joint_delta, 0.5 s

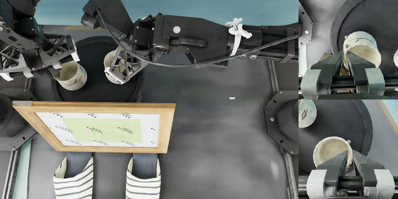R joints -7 18 -16 -16 61 28, 121 70 230, 30 43 -85, 85 -52 4, 6. L joints 17 -20 24 0 89 -93, 70 236 229, -1 5 -100, 35 -94 -5, 4. Camera -128 -2 681, 29 2 -96, 1 -100 -1

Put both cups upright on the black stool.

R503509513493497511515 L505503518501488501518
